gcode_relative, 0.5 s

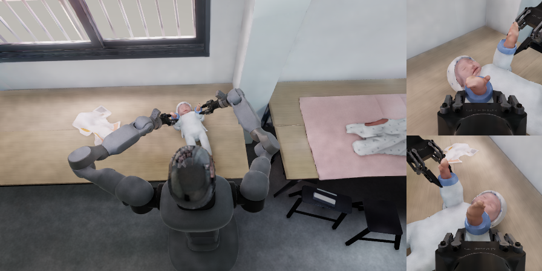R 645 -11 160, 15 73 -67, 98 -20 0, 45. L 591 158 166, 57 -48 -67, -64 -77 -1, 52. Camera -182 -37 1406, 46 1 -89, -2 -100 -2

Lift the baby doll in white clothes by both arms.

T1 G91 G1 X0.3 Y0.6 Z0.7 A-0.3 B-0.1 C0.5 S79.7
T2 G91 G1 X-0.6 Y0.3 Z0.5 A-0.3 B0.2 C0.2 S80.4
